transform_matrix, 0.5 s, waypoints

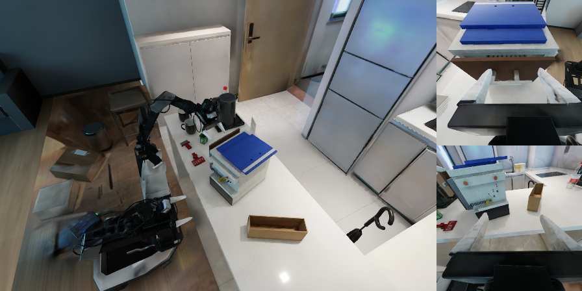R 126 -338 195, 100 0 -6, 0 -100 -10, 101. L 414 -3 270, 28 -88 -37, -95 -30 0, 96. Camera 87 -825 1055, 27 66 -70, 93 -38 0
right matrix: 0.059 -0.004 0.998 0.126 -0.096 -0.995 0.002 -0.338 0.994 -0.096 -0.059 0.195; gripper: 0.101
left matrix: 0.115 -0.954 0.278 0.414 -0.356 -0.301 -0.885 -0.003 0.927 0.003 -0.374 0.270; gripper: 0.096

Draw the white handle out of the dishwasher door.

left matrix: 0.165 -0.951 0.261 0.430 -0.514 -0.309 -0.800 0.025 0.842 -0.002 -0.540 0.254
